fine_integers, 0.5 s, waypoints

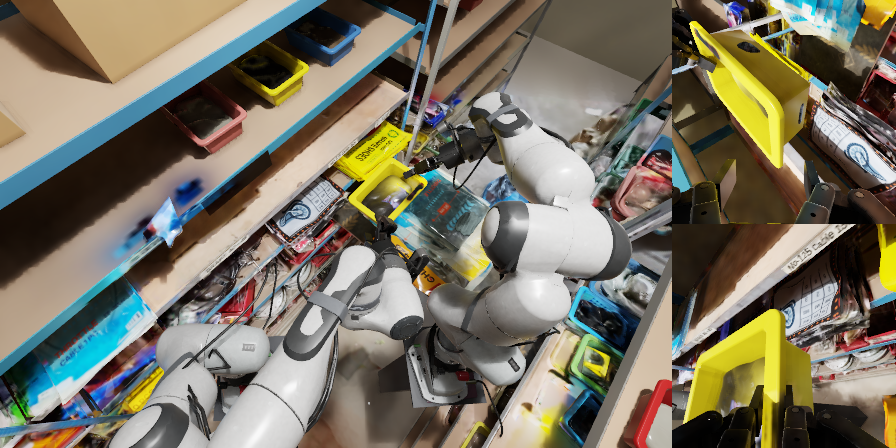R 497 -242 335, -4 82 -57, 48 -49 -73, 19. L 296 -101 379, 87 4 -48, -45 45 -77, 60. Camera -118 21 1198, 46 -2 -89, -6 -100 -1
49727,-24195,33513,-21136,-5647,-2464,1924,29580,-10141,37922,-11426,18070,-6222,6046

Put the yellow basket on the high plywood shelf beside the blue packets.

50020,-24203,33650,-21092,-5670,-2515,0,36579,-9980,34068,-11181,18524,-6864,6037
